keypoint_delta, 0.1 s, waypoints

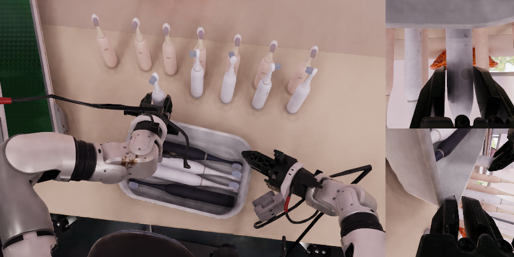R 101 896 204, -78 37 50, -31 -93 19, 6. L -63 872 312, 13 57 81, -99 -1 17, 24. Camera 972, 0 96 28, 100 0 0

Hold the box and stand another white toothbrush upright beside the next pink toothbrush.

R499501498505513496501505500 L501494504525499498478497506
